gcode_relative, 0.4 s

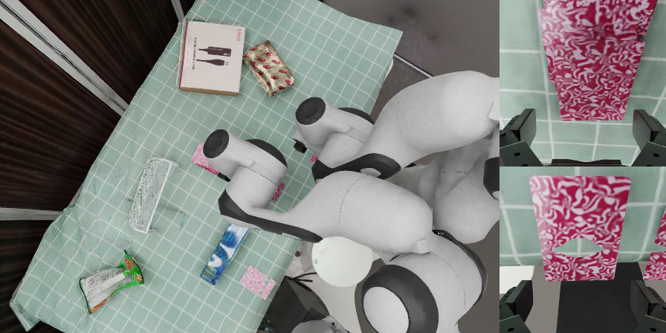R 202 -209 26, -45 -2 -89, 2 -100 1, 74. L 327 -44 29, -46 -3 -89, 9 -100 -1, 74. Camera 328 61 1126, 8 -11 -99, -84 -55 0

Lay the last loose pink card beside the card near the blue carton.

T1 G91 G1 X-0.2 Y-0.4 Z-0.3 A-0.1 B0.1 C0.0 S74.4
T2 G91 G1 X0.5 Y-0.4 Z0.3 A0.0 B0.0 C0.0 S74.4
